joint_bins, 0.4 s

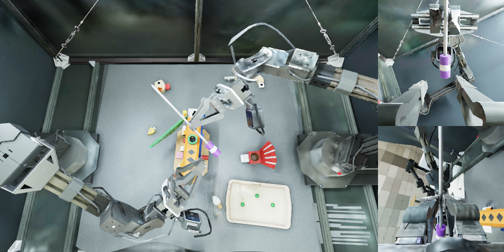R joints -27 2 7 78 66 153, 23 23 343, -64 72 -27, 46 7 -89, 5. L joints -34 17 23 111 88 -19, -63 4 290, 63 -73 26, -45 -8 89, 36. Camera -146 29 828, 32 1 -95, 1 -100 0

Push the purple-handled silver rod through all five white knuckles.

128 128 128 128 128 128 0 128 128 128 128 128 129 148
